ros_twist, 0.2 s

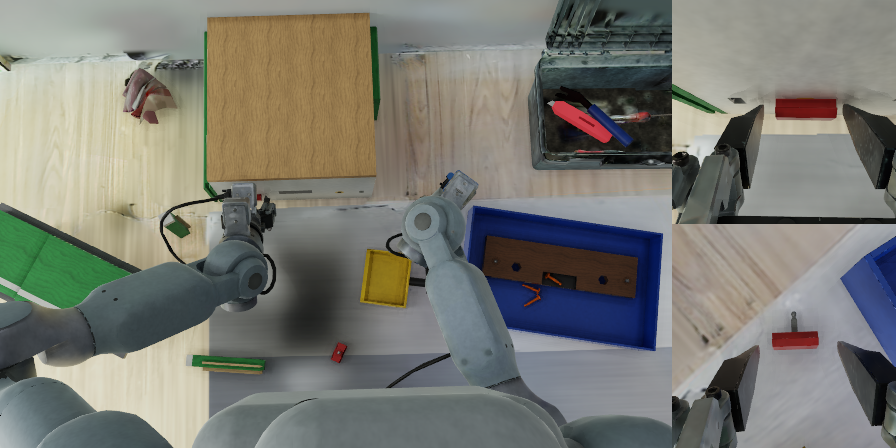R 376 -180 50, 23 -19 -95, -64 -77 0, 53. L 419 184 58, 56 1 -83, 2 -100 -1, 52. Camera 133 31 1330, 18 -1 -98, -3 -100 0

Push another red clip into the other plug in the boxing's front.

right_twist: {linear: {x: 0.005, y: -0.001, z: -0.035}, angular: {x: 0.00, y: 0.00, z: 0.00}}
right_gripper: {position: 0.054}
left_twist: {linear: {x: 0.003, y: -0.001, z: 0.001}, angular: {x: 0.00, y: 0.00, z: 0.00}}
left_gripper: {position: 0.053}
